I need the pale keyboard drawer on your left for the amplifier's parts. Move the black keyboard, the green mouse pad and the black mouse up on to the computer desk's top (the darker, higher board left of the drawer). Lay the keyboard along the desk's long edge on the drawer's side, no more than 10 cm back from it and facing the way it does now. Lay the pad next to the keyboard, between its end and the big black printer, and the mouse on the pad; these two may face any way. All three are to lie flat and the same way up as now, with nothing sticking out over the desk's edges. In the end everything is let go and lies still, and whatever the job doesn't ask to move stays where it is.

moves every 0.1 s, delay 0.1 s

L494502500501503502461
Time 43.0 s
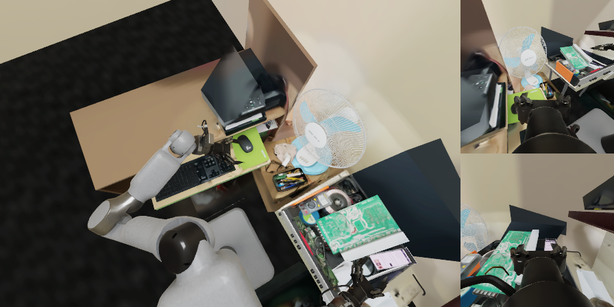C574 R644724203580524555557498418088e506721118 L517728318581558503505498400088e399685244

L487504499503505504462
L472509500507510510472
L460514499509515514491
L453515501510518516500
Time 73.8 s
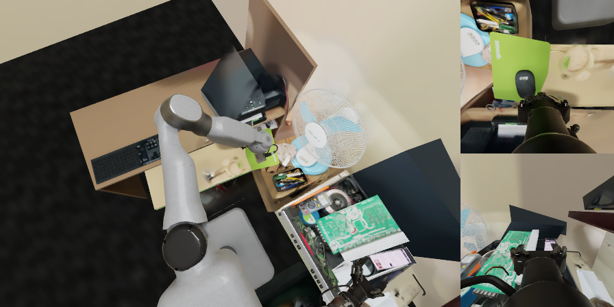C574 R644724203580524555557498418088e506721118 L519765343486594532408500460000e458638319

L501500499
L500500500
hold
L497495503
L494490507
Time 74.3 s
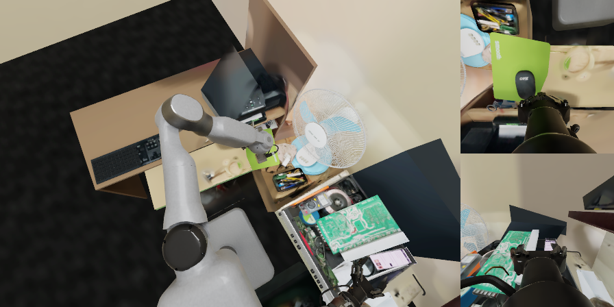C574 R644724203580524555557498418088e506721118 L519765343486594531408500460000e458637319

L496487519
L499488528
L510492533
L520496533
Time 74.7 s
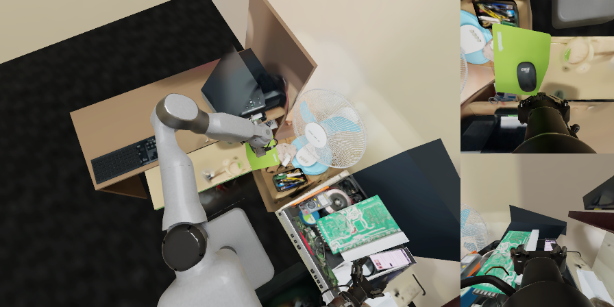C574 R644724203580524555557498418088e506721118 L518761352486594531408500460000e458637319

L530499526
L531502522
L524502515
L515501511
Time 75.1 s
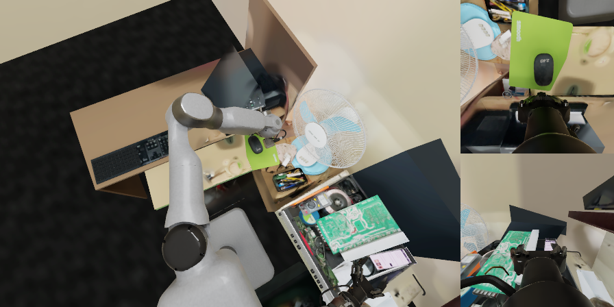C574 R644724203580524555557498418088e506721118 L530761360487594531408500460000e467637320

L506501506
L502500502
hold
hold
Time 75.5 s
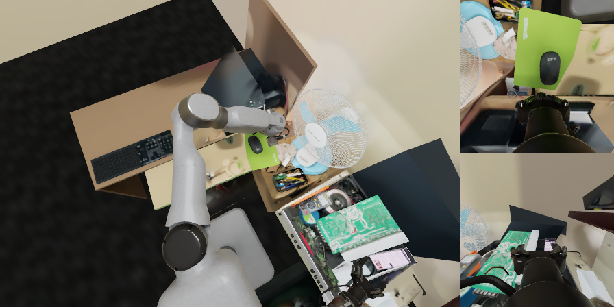C574 R644724203580524555557498418088e506721118 L532762362486594532408500460000e471638321

L500503501
L500507502
L499508501
L500507501
L500505500
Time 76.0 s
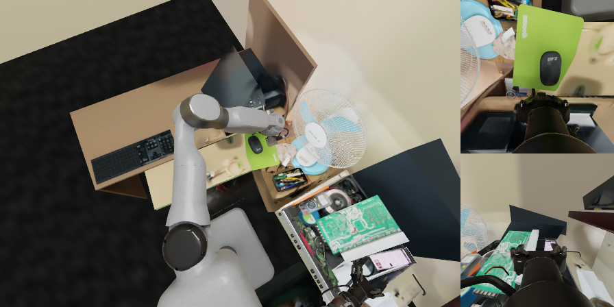C574 R644724203580524555557498418088e506721118 L531764362486594532408500460000e471638321

L500504500
L501502496
L502501493
L502502488e506496500
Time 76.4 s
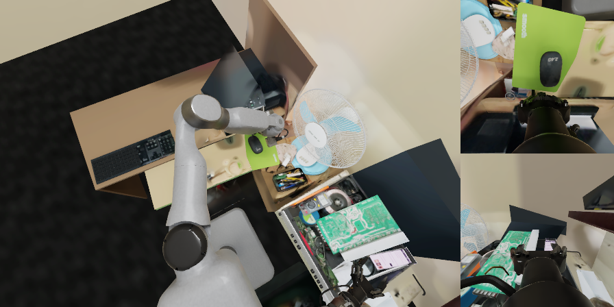C574 R644724203580524555557498418088e506721118 L531765361486594532408500460000e472638321

L503502485e506496500
L501501489
L500501489
L500501489
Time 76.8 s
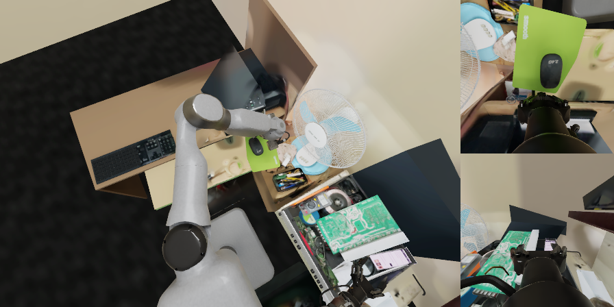C574 R644724203580524555557498418088e506721118 L533765358487594532408501460000e473638321

L500501489
L499501492
L499501492
L499501492
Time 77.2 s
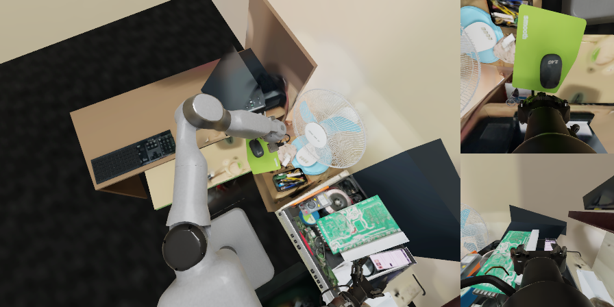C574 R644724203580524555557498418088e506721118 L533765355487594532408501460000e473637321

L499501492
L500501492
L499501493
L499501495
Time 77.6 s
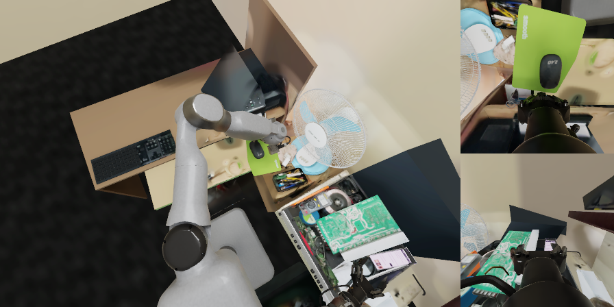C574 R644724203580524555557498418088e506721118 L534765353487594532408501460000e473637321

L499501497
L498501498
L498501498
L499501498
L499501498
L499501499
hold
L498494499498501498540
L496486499496502496540
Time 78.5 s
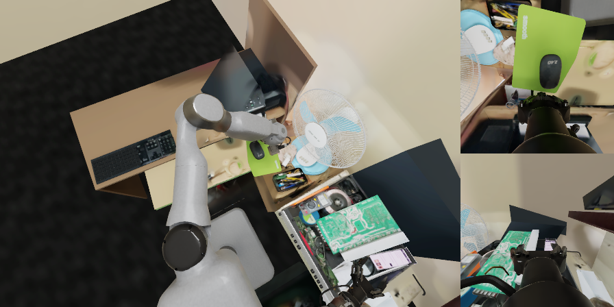C574 R644724203580524555557498418088e506721118 L533765352488594531408501461007e469637320

L494470501493504491540
L495457503491507487522
L495460497495504485510
L497469489499502485500
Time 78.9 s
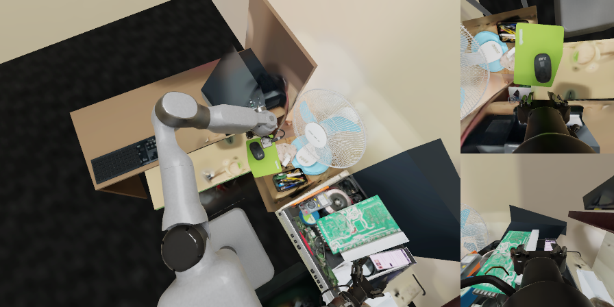C574 R644724203580524555557498418088e506721118 L530752351504598521406511466049e450635317

L497484467503501483500
L497491456508498480500
L494498440509497479500
L492501435509497478500
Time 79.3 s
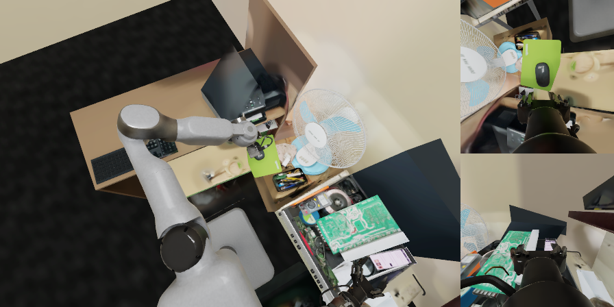C574 R644724203580524555557498418088e506721118 L529747337529590532414539467049e428638307

L490502432509497478500
L488502433509497479500
L487504433509497480500
L486505434508496480500
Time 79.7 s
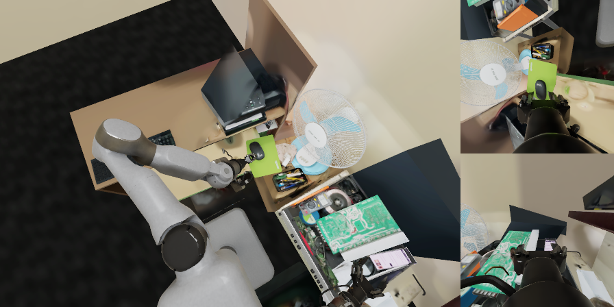C574 R644724203580524555557498418088e506721118 L524747314552572546430567474049e411646290

L497503435508494475500e439587384
L502505431507494475500e461570389
L502514454506492481500
L502519477507491485500
